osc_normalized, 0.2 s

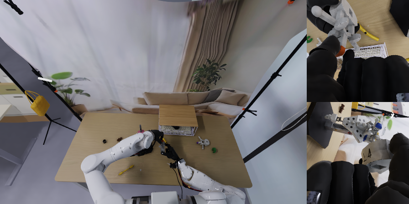R 406 -46 175, 19 92 33, -94 8 33, 57, tips -15 -109 213, 0 -179 208, -20 -127 106, -7 -125 94, 13 -116 90. L 441 -37 274, -32 -59 -74, 94 -9 -33, 21, tips -14 138 205, 3 162 198, -19 130 105, -5 128 94, 12 123 87. Camera -52 61 1270, 67 -4 -74, -5 -100 1

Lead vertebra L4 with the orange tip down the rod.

[0.000, 0.000, 0.000, 0.000, 0.000, 0.000, 0.18, 0.000, 0.000, 0.000, 0.000, 0.000, 0.000, 0.000, 0.000, 0.000, 0.000, 0.000, 0.000, 0.000, 0.000, 0.000, -0.013, -0.023, -0.030, 0.000, 0.000, 0.000, 0.49, 0.000, 0.000, 0.000, 0.000, 0.000, 0.000, 0.000, 0.000, 0.000, 0.000, 0.000, 0.000, 0.000, 0.000, 0.000]
